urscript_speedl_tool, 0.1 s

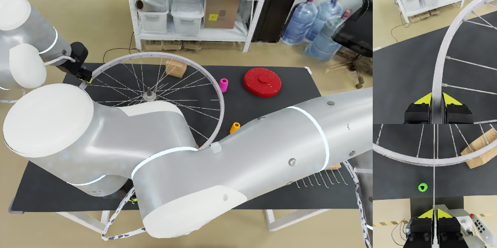R -116 568 155, 10 99 2, 100 -10 0, 4. L -380 639 642, 13 94 32, 93 0 -38, 14. Camera 722, 3 83 56, 100 -4 0

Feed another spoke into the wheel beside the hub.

speedl(in_tool([-0.011, -0.059, 0.016, 0.00, 0.00, 0.00]), a=5) # right
rq_move(255) # right
speedl(in_tool([0.000, 0.000, 0.000, 0.00, 0.00, 0.00]), a=5) # left
rq_move(255) # left
